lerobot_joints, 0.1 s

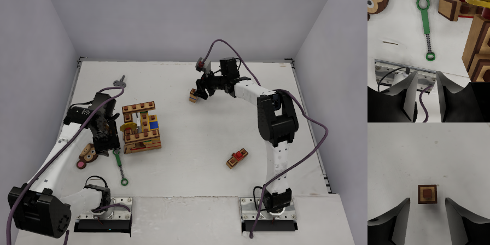R joints 16 126 88 -3 -38 -25, 500 -54 86, 37 78 -51, 90 -44 -1, 53. L joints -12 65 58 -72 -5 -23, 171 273 158, 19 7 -98, 26 -97 -1, 30. Camera -167 21 965, 49 -1 -87, 0 -100 1
{"right_j1.pos": 15.9, "right_j2.pos": 125.8, "right_j3.pos": 88.3, "right_j4.pos": -3.2, "right_j5.pos": -38.4, "right_j6.pos": -25.0, "right_grip.pos": 57, "left_j1.pos": -12.1, "left_j2.pos": 65.1, "left_j3.pos": 58.4, "left_j4.pos": -71.7, "left_j5.pos": -5.3, "left_j6.pos": -22.9, "left_grip.pos": 33}

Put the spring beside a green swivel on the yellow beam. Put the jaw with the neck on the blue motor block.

{"right_j1.pos": 15.9, "right_j2.pos": 125.8, "right_j3.pos": 88.3, "right_j4.pos": -3.2, "right_j5.pos": -38.4, "right_j6.pos": -25.0, "right_grip.pos": 58, "left_j1.pos": -11.3, "left_j2.pos": 64.1, "left_j3.pos": 51.3, "left_j4.pos": -62.3, "left_j5.pos": -7.2, "left_j6.pos": -26.2, "left_grip.pos": 32}
